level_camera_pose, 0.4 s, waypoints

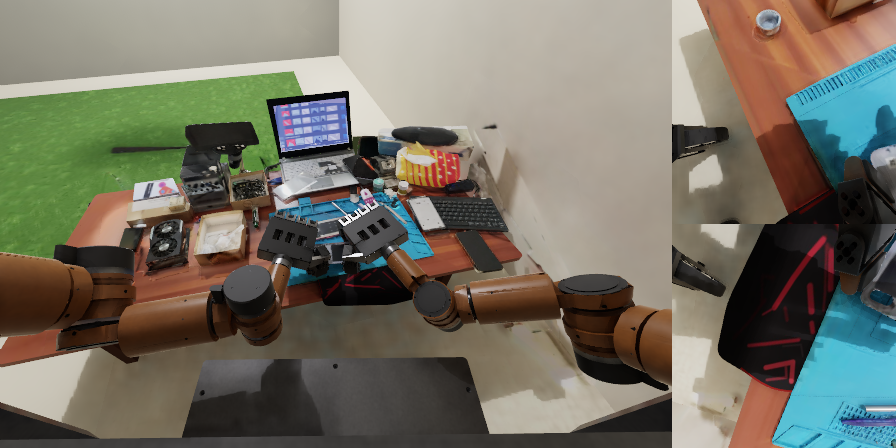R 55 683 520, -2 100 2, -15 2 -99, 71, tips -93 -67 154, -122 -147 152, -92 -160 153, -37 -90 43, -19 -109 35. L -90 682 503, 0 100 3, -48 -3 88, 65, tips -93 69 153, -122 146 149, -87 154 152, -37 90 42, -18 109 35. Base. Camera 711, 0 73 68, 100 0 0
R514671380498600502485502401071t500500500i500500500m500500500r500500500l500500500 L477671376500600503452497588065t500500500i500500500m500500500r500500500l500500500 B500500500

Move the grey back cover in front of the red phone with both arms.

R514671380498600503485502401094t500504503i486484499m481477496r500500499 L477671376500600503452497588064
